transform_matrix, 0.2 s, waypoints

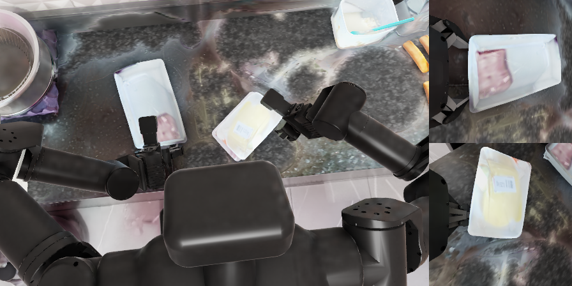R 325 -216 18, 17 21 -96, 76 -65 -1, 0. L 298 160 -1, 40 1 -92, 3 -100 0, 102. Camera 100 11 1014, 19 -2 -98, -10 -99 0
right matrix: 0.624 0.764 0.165 0.325 0.736 -0.645 0.206 -0.216 0.264 -0.007 -0.964 0.018; gripper: 0.000
left matrix: 0.916 0.030 0.400 0.298 0.029 -1.000 0.008 0.160 0.400 0.004 -0.916 -0.001; gripper: 0.102

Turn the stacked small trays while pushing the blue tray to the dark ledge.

right matrix: 0.590 0.790 0.165 0.351 0.759 -0.613 0.221 -0.203 0.276 -0.006 -0.961 0.021
left matrix: 0.913 0.005 0.408 0.316 0.004 -1.000 0.004 0.171 0.408 -0.002 -0.913 0.001
